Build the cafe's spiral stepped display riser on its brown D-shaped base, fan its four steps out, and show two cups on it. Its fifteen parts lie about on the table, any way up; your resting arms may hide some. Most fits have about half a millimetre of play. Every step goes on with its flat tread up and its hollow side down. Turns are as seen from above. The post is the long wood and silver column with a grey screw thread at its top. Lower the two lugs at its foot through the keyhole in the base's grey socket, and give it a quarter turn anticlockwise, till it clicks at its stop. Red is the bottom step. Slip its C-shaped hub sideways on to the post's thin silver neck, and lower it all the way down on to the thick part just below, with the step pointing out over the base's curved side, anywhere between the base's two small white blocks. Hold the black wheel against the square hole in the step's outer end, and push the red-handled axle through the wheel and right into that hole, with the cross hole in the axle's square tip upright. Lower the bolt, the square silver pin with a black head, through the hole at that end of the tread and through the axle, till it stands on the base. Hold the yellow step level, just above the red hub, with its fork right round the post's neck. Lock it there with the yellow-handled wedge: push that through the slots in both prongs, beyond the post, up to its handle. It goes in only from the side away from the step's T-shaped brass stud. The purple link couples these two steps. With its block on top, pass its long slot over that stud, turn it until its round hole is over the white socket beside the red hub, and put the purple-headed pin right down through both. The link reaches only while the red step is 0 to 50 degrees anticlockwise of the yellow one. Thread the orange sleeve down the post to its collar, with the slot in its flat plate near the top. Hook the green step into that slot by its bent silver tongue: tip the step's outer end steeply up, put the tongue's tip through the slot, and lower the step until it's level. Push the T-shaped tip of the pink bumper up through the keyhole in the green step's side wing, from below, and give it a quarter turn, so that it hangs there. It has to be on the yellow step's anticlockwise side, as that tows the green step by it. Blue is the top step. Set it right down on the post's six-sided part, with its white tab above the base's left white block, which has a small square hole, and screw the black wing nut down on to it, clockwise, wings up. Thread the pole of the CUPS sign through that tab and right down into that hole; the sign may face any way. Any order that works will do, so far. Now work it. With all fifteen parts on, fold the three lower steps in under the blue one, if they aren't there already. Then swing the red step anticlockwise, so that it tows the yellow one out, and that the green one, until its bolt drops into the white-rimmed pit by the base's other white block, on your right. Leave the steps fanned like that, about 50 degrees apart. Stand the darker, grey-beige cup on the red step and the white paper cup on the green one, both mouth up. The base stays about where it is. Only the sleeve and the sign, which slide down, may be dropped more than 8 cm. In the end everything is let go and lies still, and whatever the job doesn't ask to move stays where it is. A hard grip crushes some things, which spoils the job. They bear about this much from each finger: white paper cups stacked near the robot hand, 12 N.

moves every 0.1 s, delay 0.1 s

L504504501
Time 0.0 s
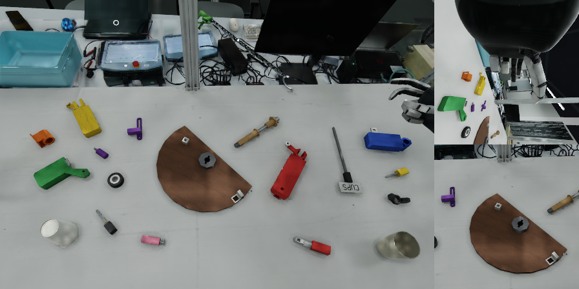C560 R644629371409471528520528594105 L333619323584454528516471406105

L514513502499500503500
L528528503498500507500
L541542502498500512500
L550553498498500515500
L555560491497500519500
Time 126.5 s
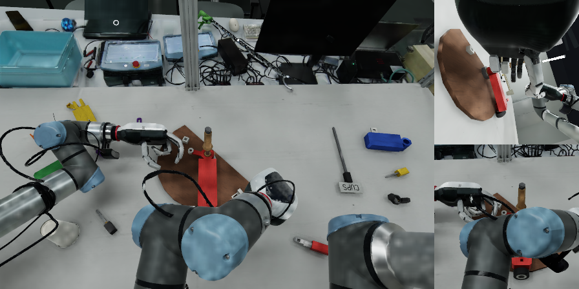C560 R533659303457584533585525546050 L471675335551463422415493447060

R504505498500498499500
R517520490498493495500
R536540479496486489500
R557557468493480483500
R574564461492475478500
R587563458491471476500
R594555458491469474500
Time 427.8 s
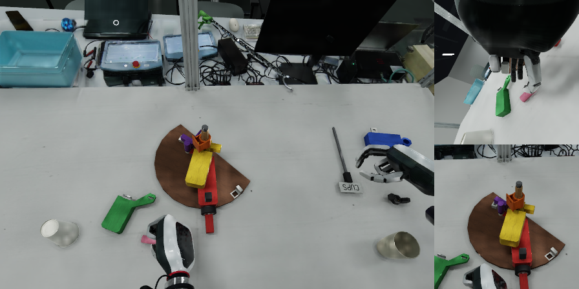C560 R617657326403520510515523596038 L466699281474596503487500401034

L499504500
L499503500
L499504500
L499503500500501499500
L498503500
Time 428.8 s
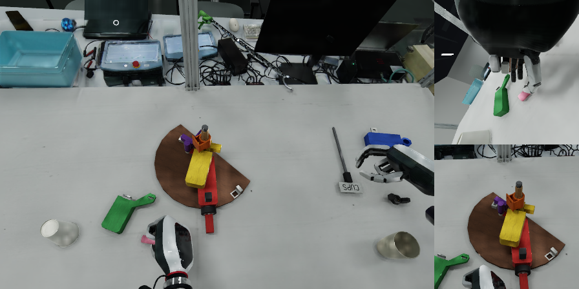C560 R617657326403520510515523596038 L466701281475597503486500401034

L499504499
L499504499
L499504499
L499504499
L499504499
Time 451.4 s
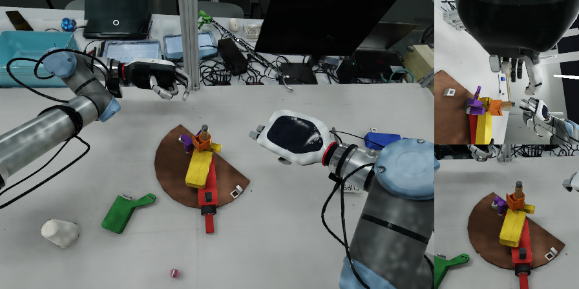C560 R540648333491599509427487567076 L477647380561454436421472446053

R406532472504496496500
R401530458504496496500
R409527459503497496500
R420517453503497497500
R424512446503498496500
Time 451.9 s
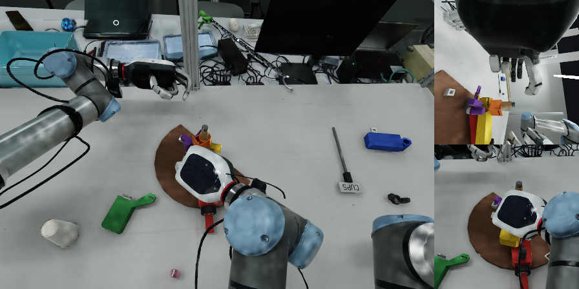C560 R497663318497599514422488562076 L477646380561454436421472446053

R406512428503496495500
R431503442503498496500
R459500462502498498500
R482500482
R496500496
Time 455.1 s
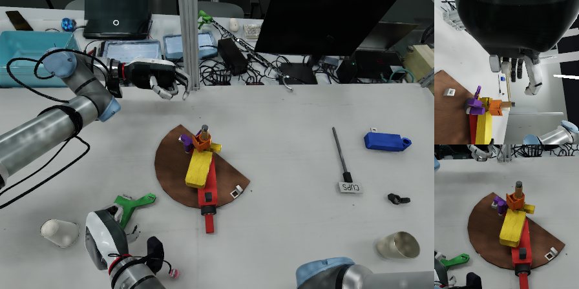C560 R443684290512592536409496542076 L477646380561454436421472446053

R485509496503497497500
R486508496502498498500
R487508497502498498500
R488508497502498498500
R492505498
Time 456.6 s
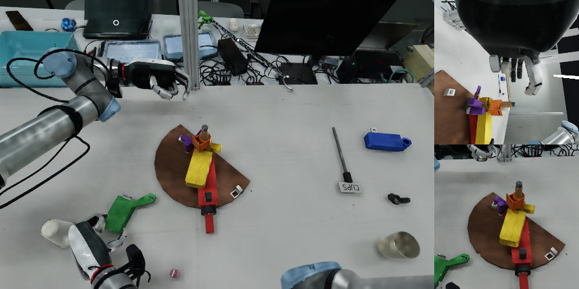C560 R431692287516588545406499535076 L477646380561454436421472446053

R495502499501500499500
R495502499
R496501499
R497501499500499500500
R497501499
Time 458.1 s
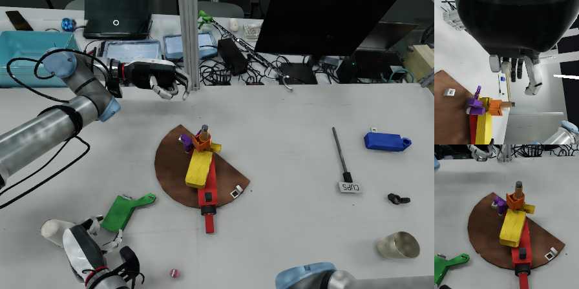C560 R428695286517587547405501533077 L477646380561454436421472446053

hold
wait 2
R501504501
R501507503
R501509505
R503509506
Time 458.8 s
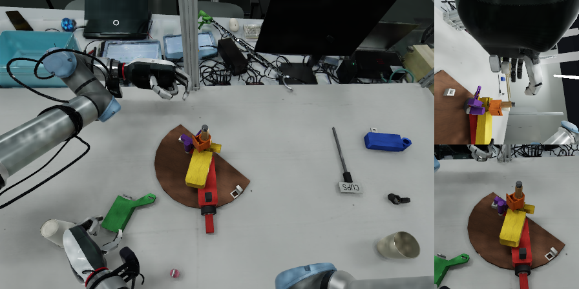C560 R427696287517587547405500533077 L477646380561454436421472446053

R503508506
R503508505
R503507505
R503506504
R503506504
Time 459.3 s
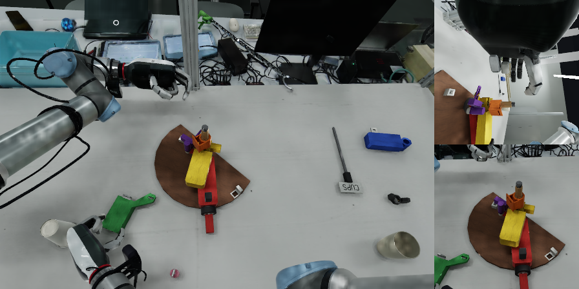C560 R428699288517587547405500533077 L477646380561454436421472446053

R502506504
R502506504
R503506504
R502505504
R503504504
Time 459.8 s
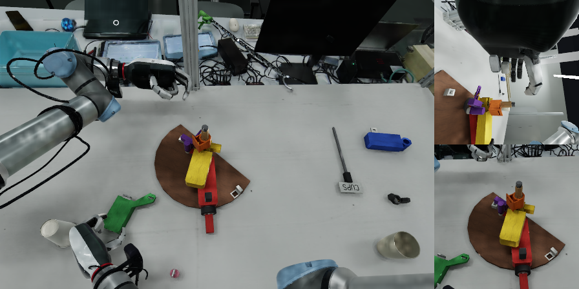C560 R428701289517587547405500533077 L477646380561454436421472446053

R502504503
R502503503
R501504503
R502503503
R502504503
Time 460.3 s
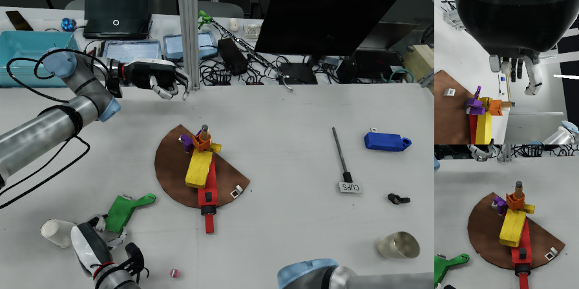C560 R428702290517587547405500533077 L477646380561454436421472446053

R502503503
R502503504
R502503503
R502504503
R502505503
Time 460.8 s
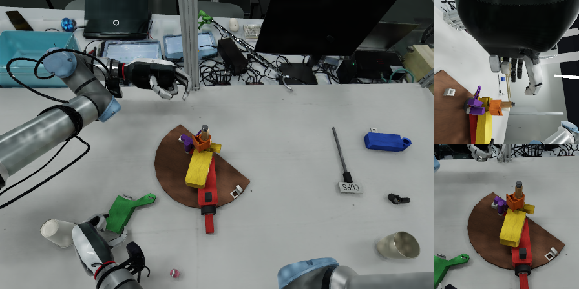C560 R428703290517587547405500533077 L477646380561454436421472446053

R502504503500499499460
R502502503500499500460
R502501502500500500460
R502501502500500500460
R502501502500500499460
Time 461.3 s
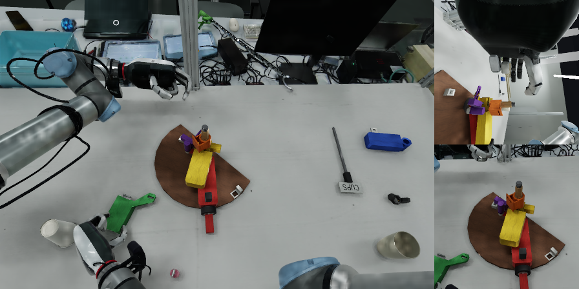C560 R429704291516587547405500532063 L477646380561454436421472446053

R501501501500500499460
hold
hold
hold
hold
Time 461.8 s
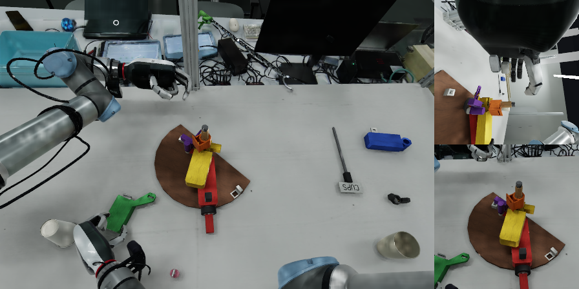C560 R429704291517587547405501532063 L477646380561454436421472446053

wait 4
R502486501
R502471501
R506454506497502503490
R512452512494504505490
R520448521489507509490
R525448525487508510490
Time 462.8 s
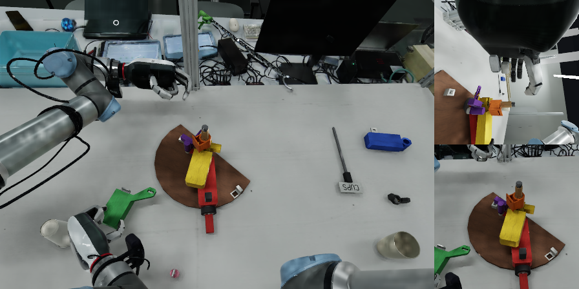C560 R431688293515589542406499535063 L477646380561454436421472446053

R527448528485509512490
R527448528485509512490
R528450529485510512490
R529451529485510512490
R529457529485510512490
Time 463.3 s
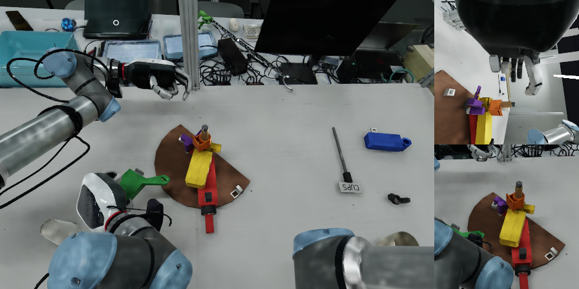C560 R442665305502598519413492549063 L477646380561454436421472446054

R529461529485510512490
R529468529485510512490
R529472529485510513490
R523483523488508510490
R517491517491506507490
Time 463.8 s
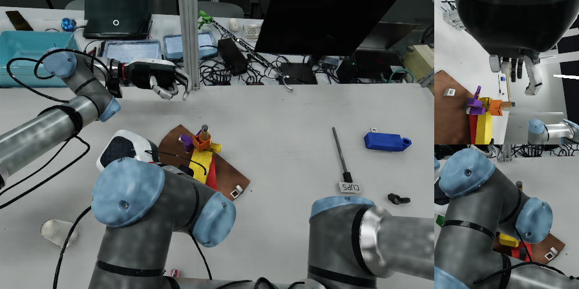C560 R454649317484599497424489564063 L477646380561454436421472446054

R513496512493504505490
R513495513493504505490
R513495513494504505490
R512498513494504505490
R513499512494504505490
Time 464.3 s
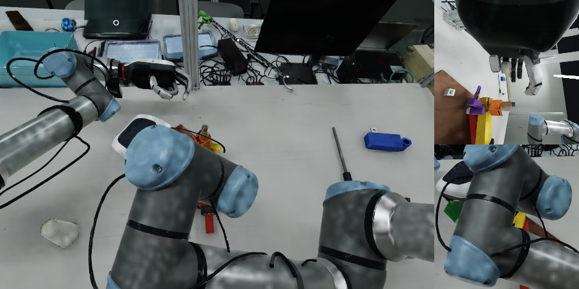C560 R460646322475596487430491570063 L477646380561454436421472446054

R513500513494504505490
R513499513494504505490
R512500512494504505490
R512500512494504505490
R512501512494504505490
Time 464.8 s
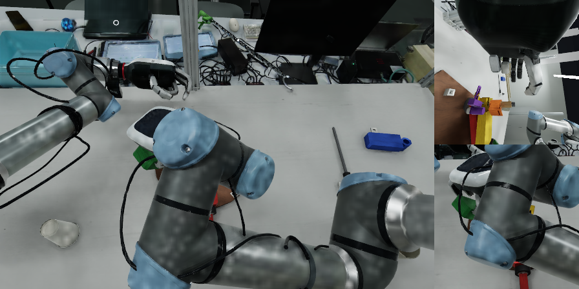C560 R465646327466592480435492575063 L477646380561454436421472446054

R513501513494504505490
R513500513493504505490
R512500512494503505490
R512500512495503504490
R511502511496503504490
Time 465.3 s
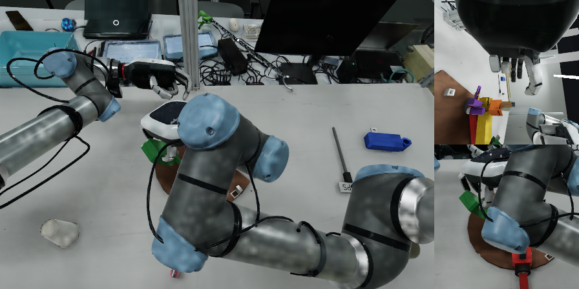C560 R470646332458587473440495580063 L477646380561454436421472446054

R511501511496503504490
R511501510496503504490
R510500509496503503490
R509501508496503502490
R508501507497502502490
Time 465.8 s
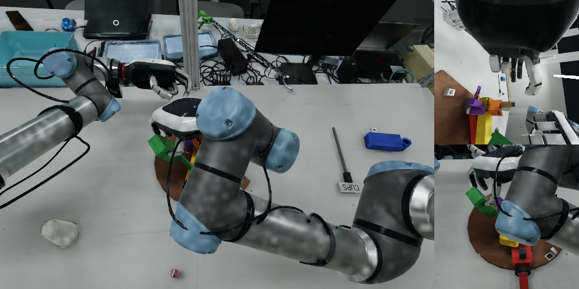C560 R474647336452582470444497582063 L477646380561454436421472446054

R507502506498501502490
R507501506
R506501505
R506501505
R505501504
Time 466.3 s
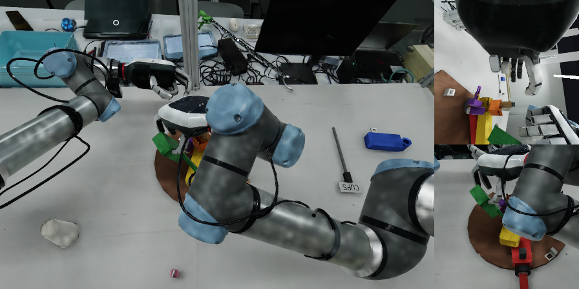C560 R476648338450580468445498583063 L477646380561454436421472446054

R505501504
R506501504499501500490
R505501504
R505500504
R504501503
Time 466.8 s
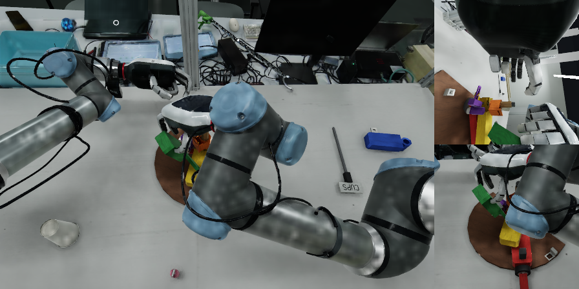C560 R478648339449580468445499584063 L477646380561454436421472446054

R504501503
R504501503
R504501503
R504501503
R504501503
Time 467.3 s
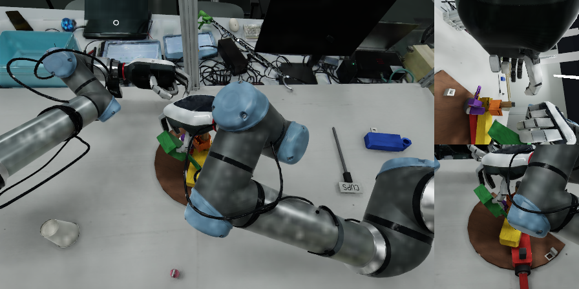C560 R479649340450580468445499584063 L477646380561454436421472446054

R504500503
R504500503
R504500503
R504500503
R503500502
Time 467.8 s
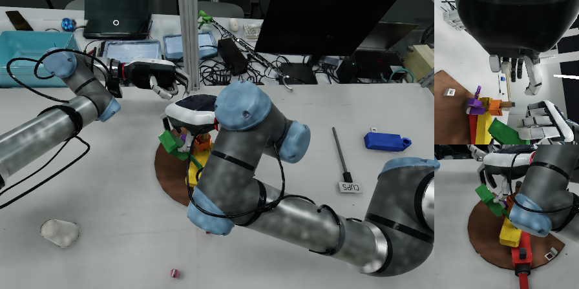C560 R480649341450580468445499584063 L477646380561454436421472446054

R502500502
R502500501
hold
hold
hold
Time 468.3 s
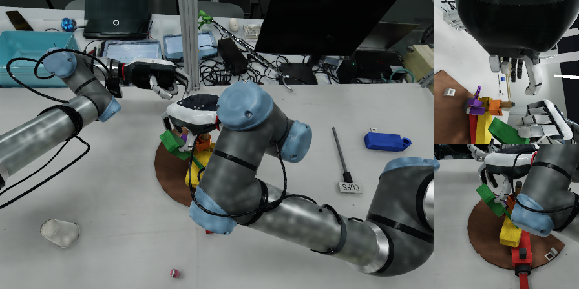C560 R481649341449580468445499584063 L477646380561454436421472446054

hold
R501500501499499500490
R502500502499497500490
R502500503498496499490
R502501502498495499490
R501500501499497499490
R500498501499496500490
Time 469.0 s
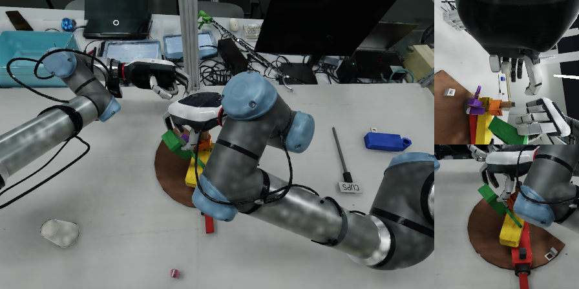C560 R482649342452580464441501581063 L477646380561454436421472446054

R501500501499497499490
R501500502498495499490
R500499502499496499490
R500498502499496499490
R499498501499497499490
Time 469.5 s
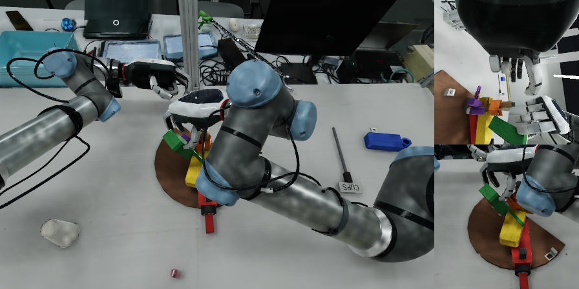C560 R483649342455580459437504577063 L477646380561454436421472446054

R500499501499496499490
R500499502499495499490
R500499502499495499490
R499498502499497499490
R499497501
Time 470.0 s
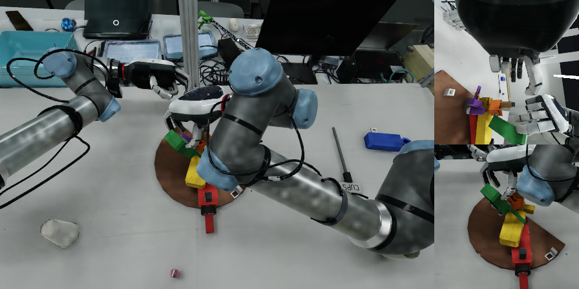C560 R484650343459580455432507573063 L477646380561454436421472446054

R500497501
R501498501
R501498501
R501498501
R501499501
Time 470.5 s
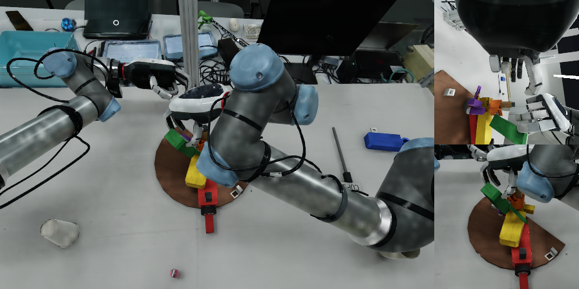C560 R484649344460580455432507573063 L477646380561454436421472446054

R502499501
R502499501
R502499501
R501499500500501501490
R501500499501502501490
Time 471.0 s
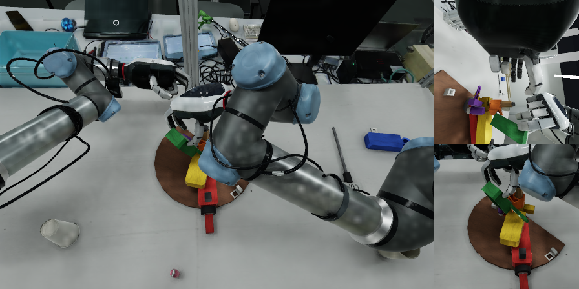C560 R485648344460580455432507573063 L477646380561454436421472446054

R501500498501503501490
R500501496
R500501497501503501490
R500501498502505501490
R500501499502507502490
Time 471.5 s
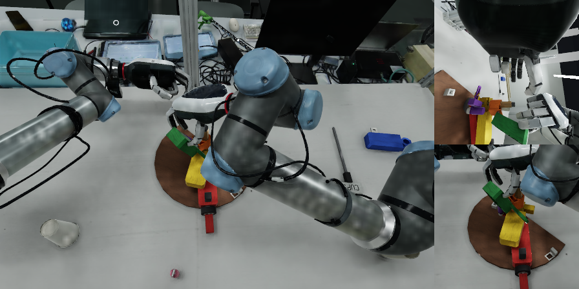C560 R485648344457580458435505576063 L477646380561454436421472446054

R499501499502506501490
R499501499502506502490
R499501499502506501490
R500500499502507502490
R500500499502506501490
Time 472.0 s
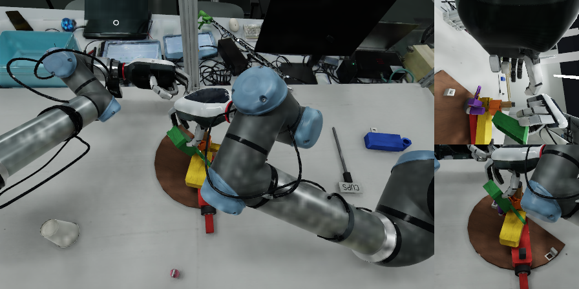C560 R486648344451580466443501582063 L477646380561454436421472446054

R500500499501504501490
R500500500
R501500500
R501500501
R502499502
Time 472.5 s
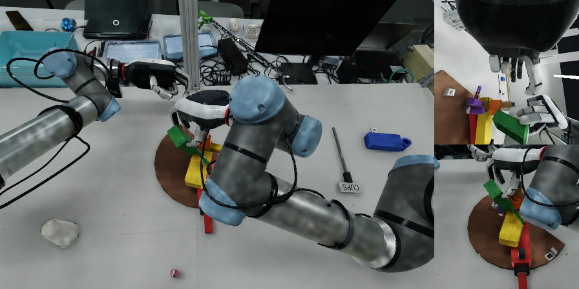C560 R486648345448580469447499585063 L477646380561454436421472446054

R502499502
R502499501
R501499501
hold
hold
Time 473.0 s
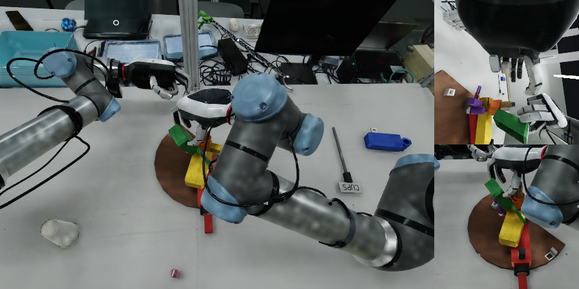C560 R487647345449580469447499585063 L477646380561454436421472446054

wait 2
R499500499501500499490
R499501499
R498501499502500497490
R496501498502500497490
R496501497502500497490
R496502497502501498490
R496502497502501497490
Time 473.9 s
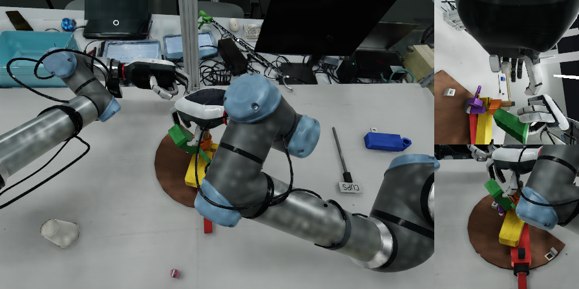C560 R486648345452583471447499585063 L477646380561454436421472446054

R496502498502501497490
R497501498502500497490
R497501498502500497490
R497501497501500497490
R496502498501500497490
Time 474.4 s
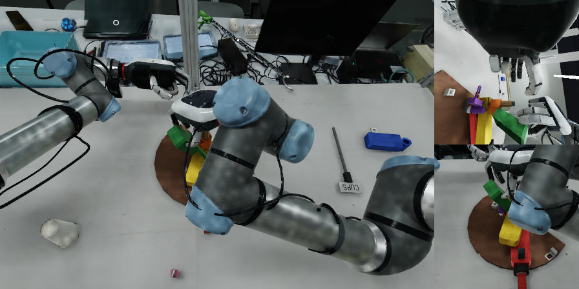C560 R485648344455586474448498585063 L477646380561454436421472446054

R497502498501500498490
R497502497502500497490
R497501497502500497490
R496502497502500497490
R497502498502500497490
